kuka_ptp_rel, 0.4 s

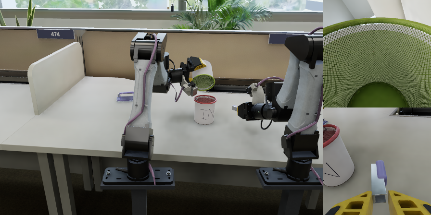R joints 4 90 12 56 -21 0, 337 -151 71, 85 41 -35, 39 -91 -13, 16. L joints -10 122 65 63 69 108, 444 0 189, 19 -98 4, 42 4 -91, 84. Camera -703 160 536, 92 0 -40, 0 -100 0

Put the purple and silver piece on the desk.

R: PTP_REL {A1 -0.98, A2 4.03, A3 0.09, A4 3.71, A5 -0.78, A6 -3.29}
R: GRIP(10.9)
L: PTP_REL {A1 0.00, A2 -0.14, A3 0.00, A4 0.01, A5 0.00, A6 0.00}
L: GRIP(77.7)
